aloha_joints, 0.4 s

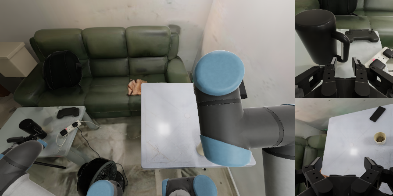R joints -177 -125 88 -83 -112 86, 266 -196 883, 49 -35 -80, -86 -10 -49, 85. L joints -118 -20 72 -180 -134 41, 431 959 204, 83 5 -56, 7 -100 1, 32. Camera -43 27 1259, 62 -2 -78, -4 -100 0
[-2.064, -0.354, 1.259, -3.142, -2.345, 0.720, 0.38, -3.096, -2.188, 1.533, -1.454, -1.948, 1.508, 1.00]

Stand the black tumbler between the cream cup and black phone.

[-2.083, -0.321, 1.225, -3.156, -2.332, 0.700, 0.39, -3.096, -2.188, 1.533, -1.454, -1.948, 1.508, 1.00]
